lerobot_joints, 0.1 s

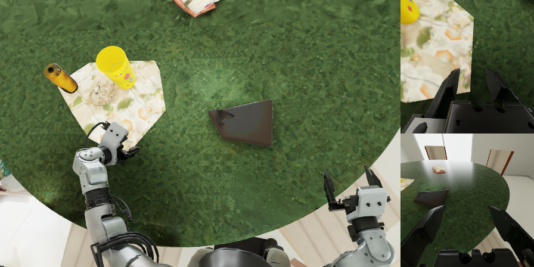R joints -27 -8 -32 -50 -24 72 67, 308 -204 160, 93 27 -26, 27 -96 -2, 82. L joints -40 64 2 42 -7 30 -67, 316 362 34, 55 -28 -79, -44 -90 1, 46. Camera 145 24 866, 27 16 -95, 19 -97 -11
{"right_j1.pos": -27.1, "right_j2.pos": -7.5, "right_j3.pos": -31.8, "right_j4.pos": -49.7, "right_j5.pos": -24.2, "right_j6.pos": 72.0, "right_j7.pos": 66.9, "right_grip.pos": 100, "left_j1.pos": -39.6, "left_j2.pos": 64.0, "left_j3.pos": 2.4, "left_j4.pos": 42.0, "left_j5.pos": -7.3, "left_j6.pos": 29.8, "left_j7.pos": -67.2, "left_grip.pos": 56}

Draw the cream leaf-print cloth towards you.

{"right_j1.pos": -27.1, "right_j2.pos": -7.5, "right_j3.pos": -31.8, "right_j4.pos": -49.7, "right_j5.pos": -24.2, "right_j6.pos": 72.0, "right_j7.pos": 66.9, "right_grip.pos": 100, "left_j1.pos": -39.0, "left_j2.pos": 64.7, "left_j3.pos": 2.8, "left_j4.pos": 42.3, "left_j5.pos": -7.3, "left_j6.pos": 29.5, "left_j7.pos": -67.4, "left_grip.pos": 55}
